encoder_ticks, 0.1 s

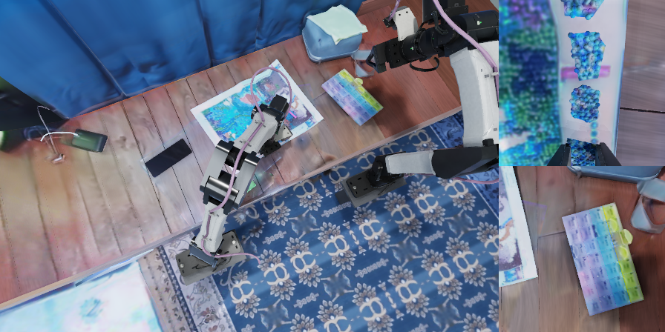R joints -13 75 92 -78 -5 -10, 282 -359 313, 49 -2 -87, -3 -100 1, 90. L joints -50 125 89 -56 0 32, 256 0 26, -1 1 -100, -99 -14 1, 13. Camera -13 179 931, 24 -11 -96, -40 -92 1
1897,2902,3090,1162,1988,1929,90,1475,3466,3064,1416,2046,2408,13

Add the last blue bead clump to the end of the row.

1897,2902,3090,1162,1988,1929,90,1475,3469,3044,1441,2046,2406,7
